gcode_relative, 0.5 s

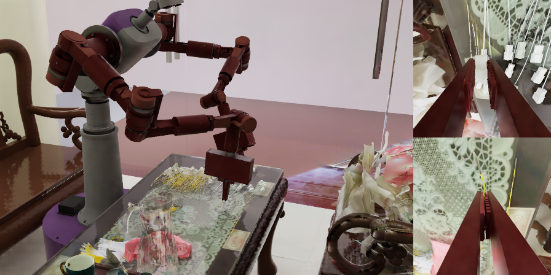R 500 -222 88, -9 -4 -100, 100 -3 -9, 0. L 495 25 99, 40 -20 -89, -85 27 -44, 12. Camera 959 -1676 866, -32 88 -34, 94 34 0

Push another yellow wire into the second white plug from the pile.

T1 G91 G1 X-70.1 Y53.3 Z79.2 A-11.6 B8.6 C-34.7 S0.0
T2 G91 G1 X-41.5 Y-62.8 Z37.0 A-12.7 B-33.1 C-4.7 S0.0
